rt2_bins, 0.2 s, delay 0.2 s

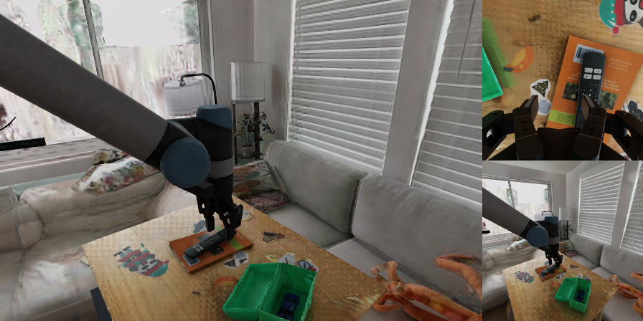R 565 69 82, -1 0 -100, -33 95 0, 55. Camera 322 -485 488, 45 82 -35, 87 -49 -2

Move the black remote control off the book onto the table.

0 128 128 128 128 129 128 84
